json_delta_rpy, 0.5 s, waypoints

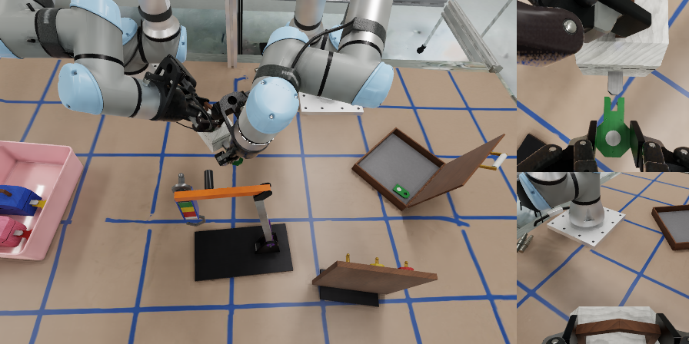R 374 -52 291, -43 64 -64, 83 55 0, 71. L 467 3 232, -31 -20 -93, -55 83 0, 33. Camera 866 12 838, -50 7 -86, 3 100 6

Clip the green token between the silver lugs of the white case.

{"right": {"position": {"x": 0.3, "y": -0.3, "z": 0.1}, "rotation": {"roll": 0.0, "pitch": -0.1, "yaw": 0.0}, "grip": 0.35}, "left": {"position": {"x": 2.0, "y": 1.4, "z": -1.1}, "rotation": {"roll": 0.1, "pitch": -0.2, "yaw": 0.0}, "grip": 0.00}}
